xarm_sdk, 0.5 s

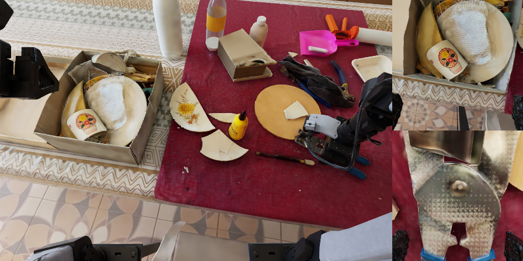R 272 -372 20, 0 0 -100, 88 -47 0, 79. L 272 270 306, 45 -2 -89, -2 -100 1, 94. Camera 59 -4 561, 45 0 -89, 0 -100 0
right.set_servo_cartesian([272.2, -372.2, 20.2, -179.9, 0.0, 61.7])
right.set_gripper_position(718)
left.set_servo_cartesian([272.2, 269.9, 306.4, 179.3, -26.6, -0.8])
left.set_gripper_position(850)

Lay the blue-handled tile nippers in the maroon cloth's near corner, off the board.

right.set_servo_cartesian([272.2, -373.3, 18.7, -179.8, 0.1, 61.3])
right.set_gripper_position(335)
left.set_servo_cartesian([272.1, 269.8, 306.4, 179.3, -26.6, -0.8])
